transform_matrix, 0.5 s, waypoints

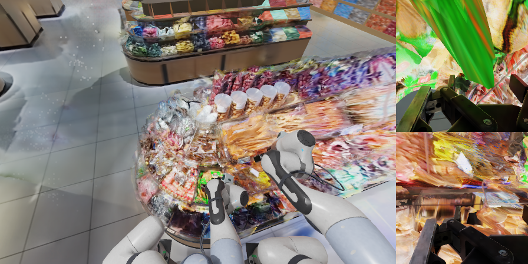R 423 -280 403, 32 12 -94, -34 94 0, 87. L 391 13 149, 53 49 -69, -57 81 13, 80. Camera -94 57 1214, 65 2 -76, 4 -100 0
right matrix: -0.882 -0.342 0.324 0.423 -0.322 0.940 0.115 -0.280 -0.344 -0.003 -0.939 0.403; gripper: 0.087
left matrix: -0.624 -0.574 0.531 0.391 -0.327 0.808 0.490 0.013 -0.710 0.132 -0.692 0.149; gripper: 0.080

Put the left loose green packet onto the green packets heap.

right matrix: -0.882 -0.342 0.325 0.422 -0.322 0.940 0.115 -0.280 -0.344 -0.003 -0.939 0.403; gripper: 0.088
left matrix: -0.595 -0.606 0.528 0.393 -0.337 0.784 0.520 0.017 -0.730 0.131 -0.671 0.148
